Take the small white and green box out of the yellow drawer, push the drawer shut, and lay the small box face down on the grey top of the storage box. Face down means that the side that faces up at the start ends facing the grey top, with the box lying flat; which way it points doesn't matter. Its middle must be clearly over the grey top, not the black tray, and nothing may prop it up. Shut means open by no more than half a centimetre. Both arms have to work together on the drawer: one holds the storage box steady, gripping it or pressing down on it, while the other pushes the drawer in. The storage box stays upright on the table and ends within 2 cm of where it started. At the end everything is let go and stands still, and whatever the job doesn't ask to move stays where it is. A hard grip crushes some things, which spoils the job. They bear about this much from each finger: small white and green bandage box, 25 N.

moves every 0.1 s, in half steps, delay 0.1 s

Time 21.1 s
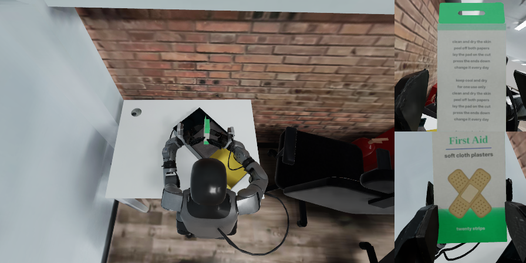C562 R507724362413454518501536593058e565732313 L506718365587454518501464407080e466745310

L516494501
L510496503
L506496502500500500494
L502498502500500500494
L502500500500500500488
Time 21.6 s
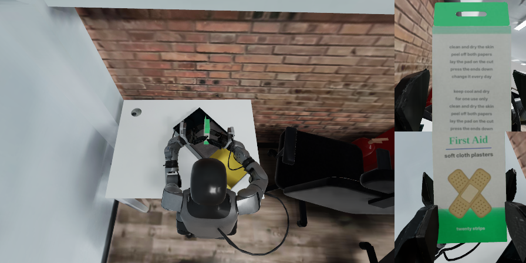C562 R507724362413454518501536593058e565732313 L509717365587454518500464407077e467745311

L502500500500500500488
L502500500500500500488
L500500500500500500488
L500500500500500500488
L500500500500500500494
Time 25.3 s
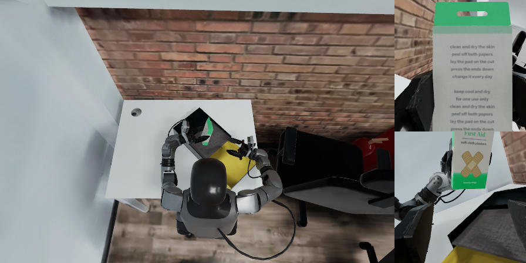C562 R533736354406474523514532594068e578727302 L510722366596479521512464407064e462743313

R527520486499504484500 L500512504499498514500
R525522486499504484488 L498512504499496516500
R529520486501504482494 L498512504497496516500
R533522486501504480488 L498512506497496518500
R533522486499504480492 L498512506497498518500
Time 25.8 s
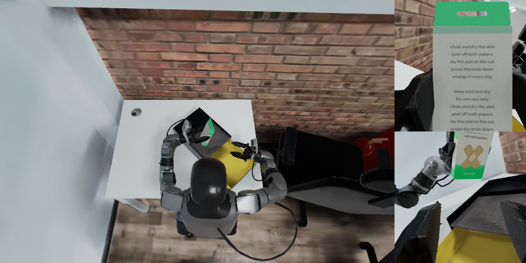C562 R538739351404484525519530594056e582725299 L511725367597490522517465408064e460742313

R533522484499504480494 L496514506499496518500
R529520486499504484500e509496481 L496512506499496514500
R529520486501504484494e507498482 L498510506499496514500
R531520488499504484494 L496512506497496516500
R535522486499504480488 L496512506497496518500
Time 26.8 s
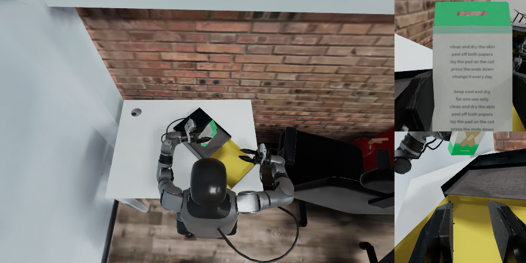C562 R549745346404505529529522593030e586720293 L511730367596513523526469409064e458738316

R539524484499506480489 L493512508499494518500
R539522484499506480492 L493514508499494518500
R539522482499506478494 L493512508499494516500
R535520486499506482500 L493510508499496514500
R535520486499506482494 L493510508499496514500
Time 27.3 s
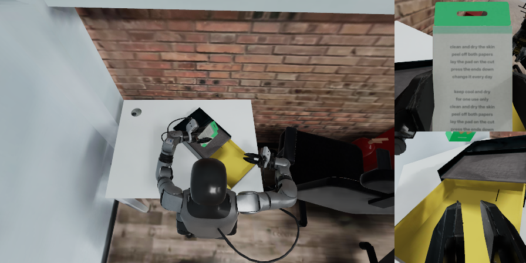C562 R555748343406515531533518593017e587718291 L512732368594525524531471409064e457736318

R537522486497506482494 L493510510499494516500
R541524485497506478492 L491510509499494518500
R541524485497506478495 L491512509497494518500
R541524483499506478500 L491512509497494518500
R537520484499506482500 L491510509497494514500
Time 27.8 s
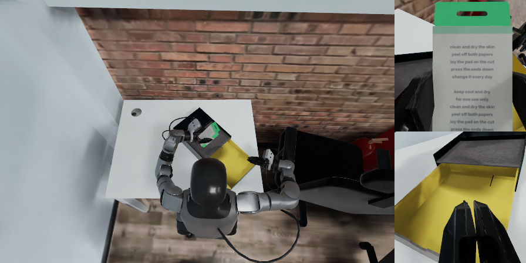C562 R560751341409525533537513592004e588716289 L512734368590536524534474410064e457734320

R539520484499506482500 L491510509499494514500
R541520483497506480500 L491510511499494516500
R543524481497506478500 L491510511499494516500
R543524481497506478500 L489512511499492518500
R543524481497508478500 L489514511499492518500
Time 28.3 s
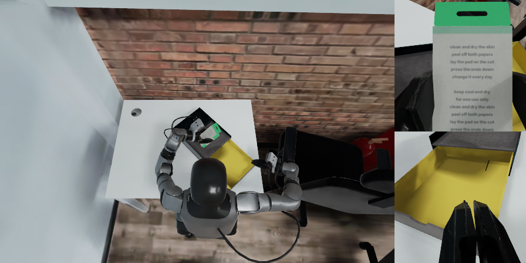C562 R565754338413534535540508591004e589715287 L512737368586546524537477410064e457731322

R539520482497506482500 L489510511499492514500
R529522480497506482500 L489510511499494516500
R524528477497506484500 L489512513499492520500
R520534471497506484500 L491514513498492524500
R518534471497504484500 L489516513497490522500
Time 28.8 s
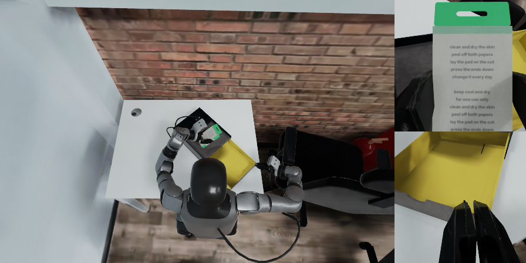C562 R570757335418542539544503590004e589714285 L512739369578557524541482410064e458728324

R508534470495502486500 L489522513496490528500
R500532470495502490500 L491526513496490534500
R500526476495502492500 L491520513496492530500
R498526476494502494500 L491524513496490532500
R496528476494500494500 L491528515498490538500
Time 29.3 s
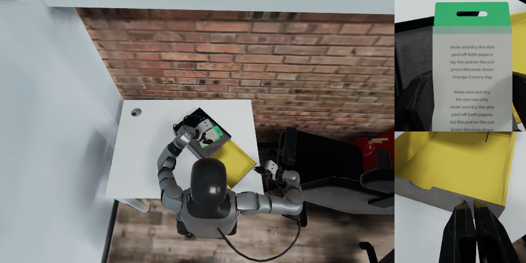C562 R569762332421546540545500589004e589714282 L512743369563573525545490411064e461723328

R496526474494500496500 L491532513498490532500
R498524476494500496500 L487536513499490522500
R499522478494502496500 L487532511499490512500
R501522480494502496500 L491526511499492510500
R501520480494500496500 L491524511499494508500e502498500
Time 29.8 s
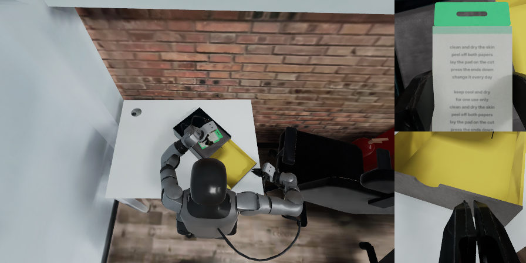C562 R566764330421546540545499589004e589714281 L512750370548584525548498412064e466720330

R505518482494500496500 L491514511500494504500
R503518480492500495500 L495510510
R503520480492502497500 L497508510
R501520478492502495500 L495510510
R503520480492502495500 L495514508
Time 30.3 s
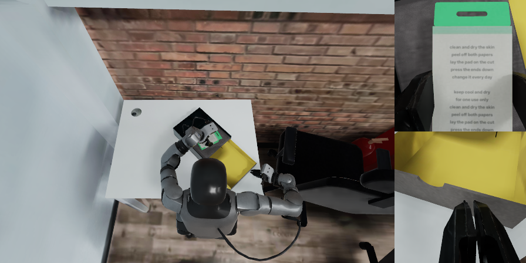C562 R565766329421546540545499589004e589715281 L512754370545586525549500413064e466721330

R503518478492500495500 L495512510
R507518480494500496500 L495510510
R505516480494500496500 L495506510
R507516482494500496500 L495504510
R509514483492502495500 L493504510
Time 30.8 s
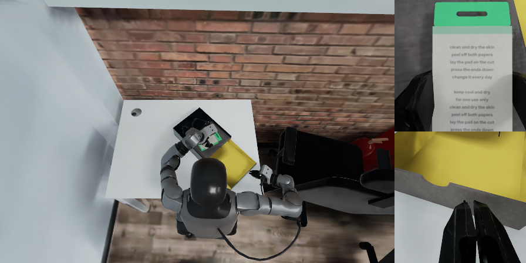C562 R564767329421546540545499589004e589715280 L512757370545586524549499413064e466723329

R511514485492502495500 L493504510502494500517
R511514485492502495500 L493500510502494500517e496494502
R511514485492500495500 L493498510502494500512e496492502
R509512487494500496500 L496498506
R507506492 L497494510
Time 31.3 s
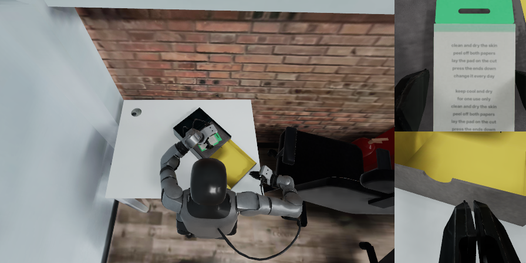C562 R564768328421547540545500589004e589715280 L511758370544586525549500413080e465723329

R502504494 L495492512
L495492510
L498498506
L498504502
L498508500
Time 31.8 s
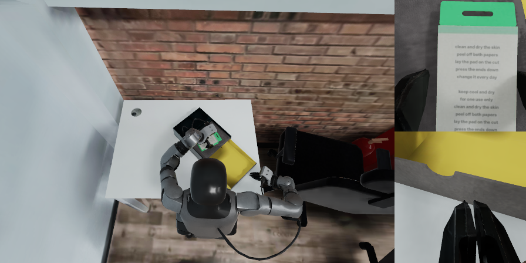C562 R565768326422549539545501589004e589715280 L511758371544586526551500414080e465722329

L498514496
L498514496
L500514498
L500516496
L498518494
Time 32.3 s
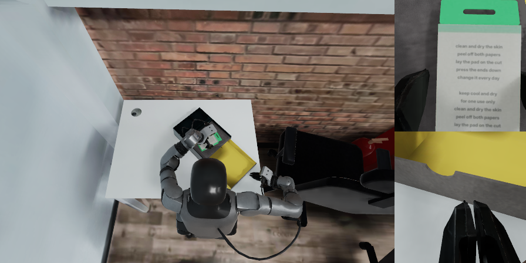C562 R565768326422549539545501589004e589715280 L511759371545585527551500414080e465723329

L496518494
L497518492
L497518492
L497518492
L497518492
L497518492
L497518492
L497518492
R493500510 L497518492
R485500519 L497520492
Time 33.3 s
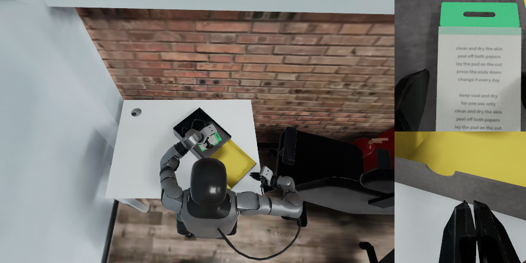C562 R565768326422549539545501589004e589715280 L512759371546584528551501414080e465724328

R478500525 L497522492
R476500525 L497524492
R474500524 L495524492496500504500
R472498526 L495522490494500504500
R472498528 L493524490494498504500
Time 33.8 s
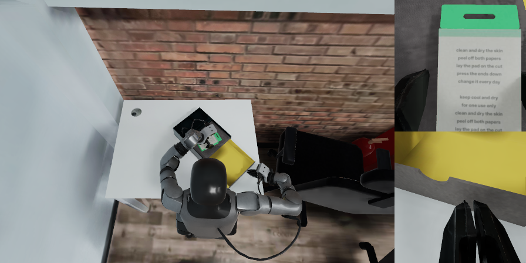C562 R561769331422549539545501589004e589715282 L512759372547584528550501413080e465724328

R472498528 L493524490494498504500
R470498528 L493522490494498506500
R474498524 L493522490494498506500
R474498524 L493524490494498506500
R472498526 L493522490494498506500
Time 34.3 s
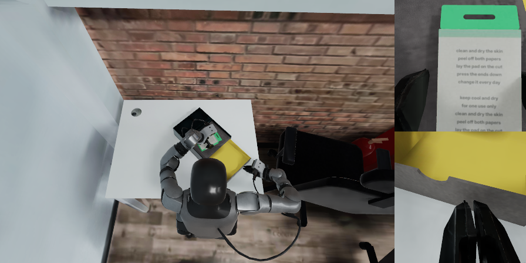C562 R557769335423550539545501589004e589716284 L512759372547584528550501413080e465724328

R468496530 L493522490494498506500e494498500
R468496530 L493522490494498506500e492496499
R468496530 L493524490494498504500
R474496524 L493524490494498504500
R474496524 L493522490494500504500
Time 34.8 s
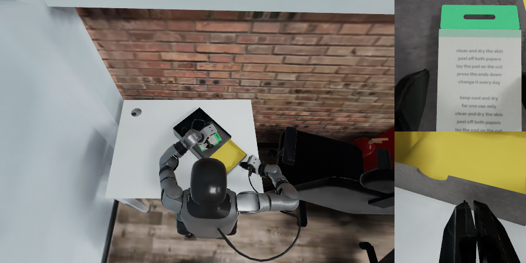C562 R552769341423550539545501589004e588717288 L512759372547584528550501414080e464723329

R472494526 L493524490494500506500
R468494530 L493524490494498506500
R466494530 L493524490494498506500
R466494532 L493522490494498506500
R472494526 L493522490494498506500
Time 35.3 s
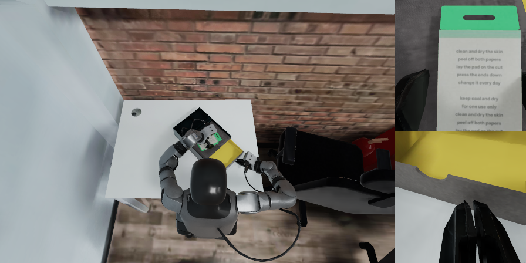C562 R548769346423550539546501589004e587719291 L512759372547584528550501413080e464723329

R472492524 L493524490494498506500
R472492526 L493522490494498506500
R468492532 L493522490494498506500
R466492532 L493524490494498506500
R468492532 L493524490494498506500e494496500
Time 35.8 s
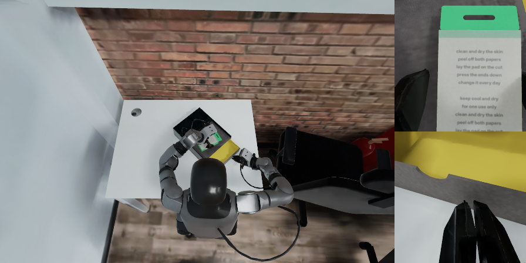C562 R543770350423550539545501589004e585721294 L512759372547584528550501413080e464723329

R472492526 L493522490494498506500e494494500
R472492526 L491524487494498506500
R472490526 L493524488494498504500
R472490528 L493524490494498506500
R474490526e485516517 L491524489494498506500
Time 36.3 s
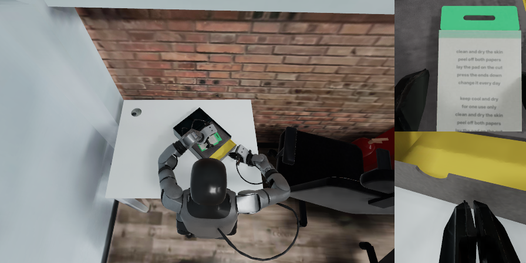C562 R539770355423550539546502589004e583723298 L512759372547584528550501413080e463721329

R474490524 L491524489494498506500
R476486527 L493524488494498506500
R480486525 L493524490494498506500
R478482525506498502500 L493524490494498506500
R481482521506498504500 L493524488494498506500
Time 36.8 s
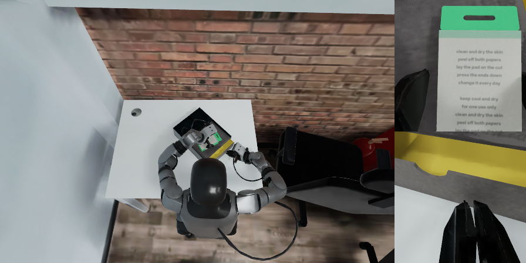C562 R536771358423551538546502589004e581725300 L512759372547584528550501413080e463721329

R481482521506498504500 L493524488494498506500e494498500
R481484521504498504500 L493524488494498506500e494496500
R479482521504496502500 L491524487492498503500
R479484519506496502500 L491524487492498503500
R479484517506498502500 L491524489492498505500
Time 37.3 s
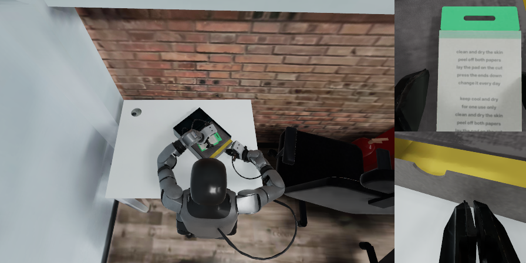C562 R534771360423551538545502589004e580726302 L512759372547584529550502414080e462720329

R479484517506498504500 L491524489494498506500
R479484519506498504500 L491524489494498506500
R477482519504496504500 L491524487494500506500
R477482519504496502500 L491524487492500505500
R479484519 L491524487492498505500
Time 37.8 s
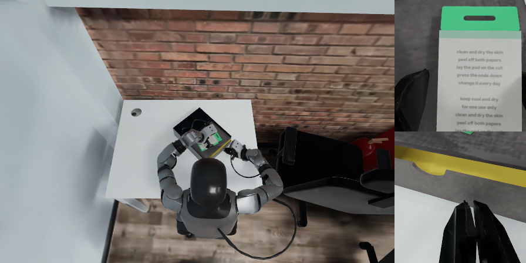C562 R533771362423551538545502589004e578726304 L512759372547584529550502413080e462720329

R477484519506498502500 L491524487492498505500
R481484515506498504500 L491524487494498506500
R483484511506498504500 L491524487494498506500
R483482511506498504500 L491524487492498505500
R483482511506496504500 L491524487492498505500
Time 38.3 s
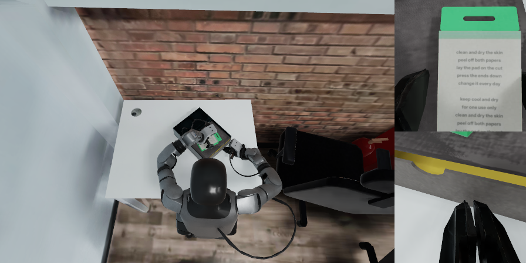C562 R532771363423551538546502589004e577726305 L512759372547584529550502413080e462720330

R483482511506496504500 L491524487492498505500
R483482509506498504500 L491524487492498505500
R483482509506498504500 L491524487492498505500
R485482509506498504500 L491524487492498505500
R485482509506498504500 L491524487492498505500
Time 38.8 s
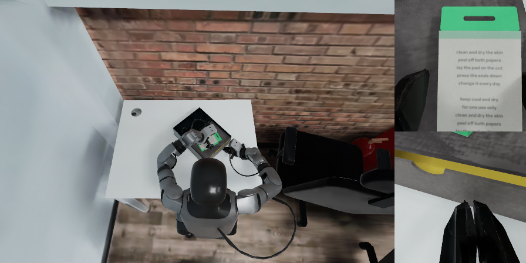C562 R532771363423552537545502589003e577726305 L512759372547584529550502413080e462720330

R485482509506498504500 L491524487492498505500
R492480503506498504500 L491512487494498506500
R498478498506498504500 L491500487494498506500
R505476492506498504500 L493488488494498504500
R511480489 L493480491494498502500
R535464486500500504527 L487440485500500494500
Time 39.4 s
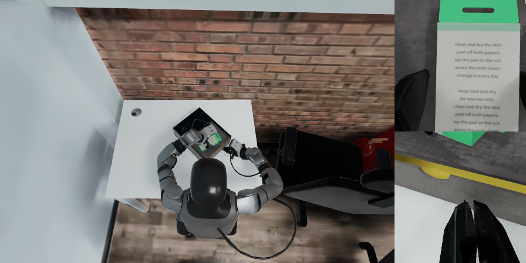C562 R532769362422551538544500590003e579725304 L511758371544586527551501414080e461719329

R551442485500500504527 L476408474505500488500
R560422496502502504540 L457402451512500477500
R552416503502500504532 L448412437516502469500
R540428509500500504540 L450432441516502471500e413510446
R531440510500500504525 L463442452514504475500e425494449
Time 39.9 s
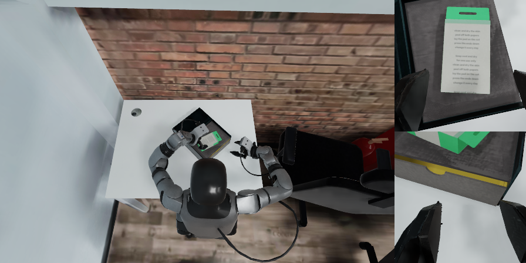C562 R544757360423551539544499590061e585718300 L502742364554578533552501415080e452718326

R516462507500502504512 L488468467507504482500
R512480505 L503486480501504490500
R506488504 L507496492
R502490504 L502502496
R502492502 L498504498
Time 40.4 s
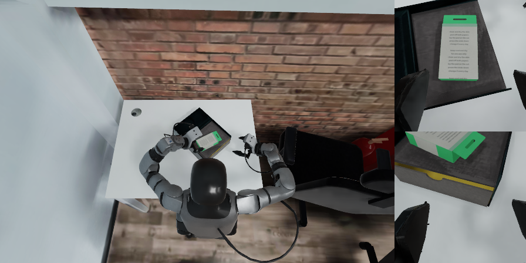C562 R547753361423550538545500590079e586714300 L499736359561571537551501414080e444717320

R502492502 L498504498
R502492502 L500504498
R504496502
hold
hold
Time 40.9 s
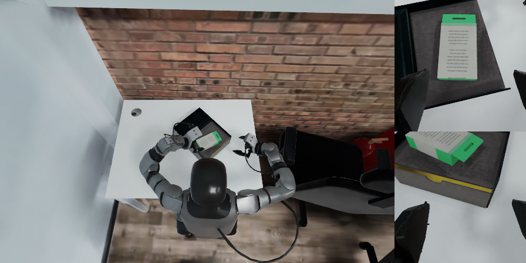C562 R547751361422550539545500589079e586714300 L499736359561571536551500414080e444718320

hold
hold
hold
hold
hold
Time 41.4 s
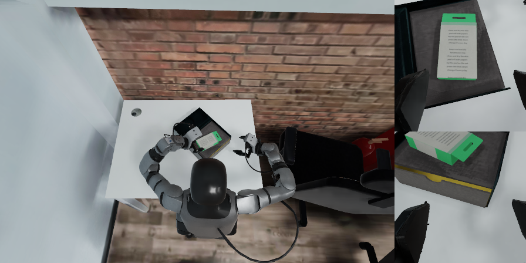C562 R547751362422550539545501589079e586714300 L499736359561571536551500414080e444718320

hold
hold
hold
hold
hold
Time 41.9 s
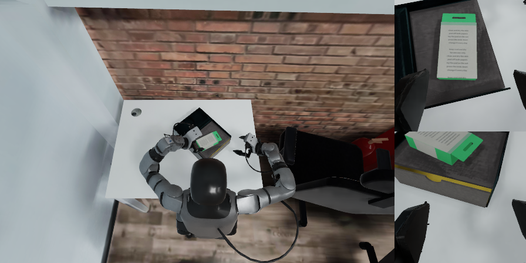C562 R547751362422550539545501589079e586714300 L499737359561571536551500414080e444718320

hold
hold
hold
hold
hold
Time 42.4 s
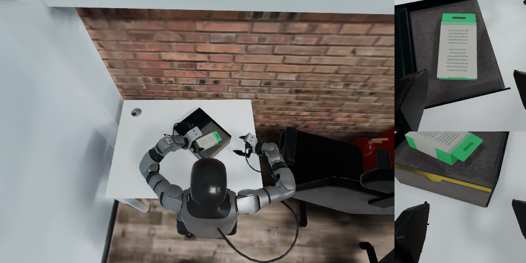C562 R547751362422550539545501589079e586714300 L499737359561571536551500414080e444718320

done
